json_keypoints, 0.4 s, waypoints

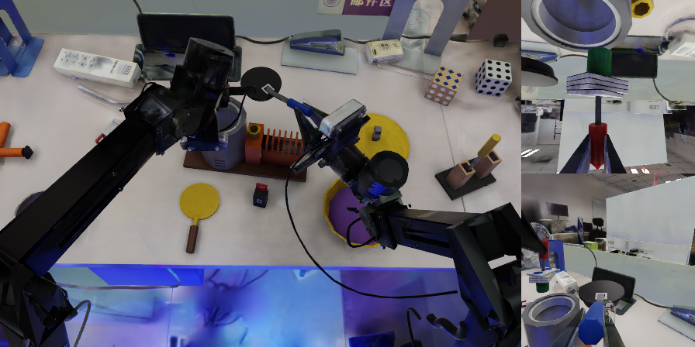R 452 -80 209, 78 61 16, 62 -79 1, 15. L 492 88 243, 79 1 -62, -1 100 0, 15. Camera -11 8 840, 47 -2 -88, -2 -100 1
{"right": {"points": [358.6, -153.5, 189.4, 441.0, -66.6, 208.4, 462.5, -94.0, 208.8]}, "left": {"points": [397.2, 87.0, 317.2, 491.3, 105.1, 243.0, 491.7, 70.6, 243.0]}}

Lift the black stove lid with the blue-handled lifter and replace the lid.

{"right": {"points": [361.9, -160.0, 187.8, 449.8, -79.7, 205.9, 462.0, -95.6, 206.2]}, "left": {"points": [399.1, 76.4, 305.3, 492.9, 85.6, 230.4, 492.7, 65.6, 230.4]}}
